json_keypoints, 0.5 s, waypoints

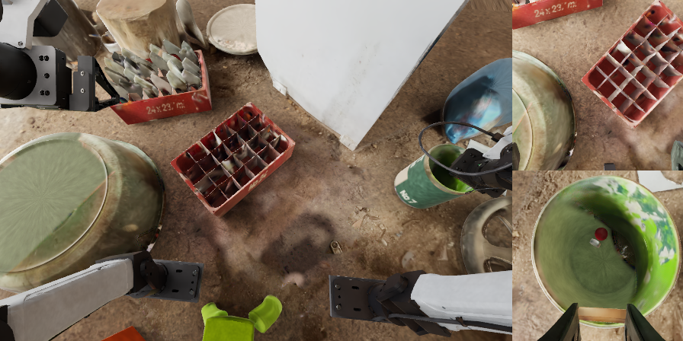R 309 -487 250, 41 -32 -85, -61 -79 1, 31. L 267 297 534, 45 0 -89, 0 -100 0, 98. Camera 55 -2 789, 38 7 -92, 8 -100 -4
{"right": {"points": [259.8, -449.0, 352.7, 324.4, -467.1, 250.0, 293.3, -507.8, 250.4]}, "left": {"points": [213.4, 296.5, 641.2, 267.7, 238.0, 533.9, 267.2, 356.1, 534.2]}}

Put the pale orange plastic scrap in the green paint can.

{"right": {"points": [310.1, -487.9, 301.0, 376.9, -512.0, 201.6, 348.8, -548.1, 202.0]}, "left": {"points": [213.4, 296.5, 641.3, 267.8, 237.9, 534.1, 267.2, 356.1, 534.4]}}
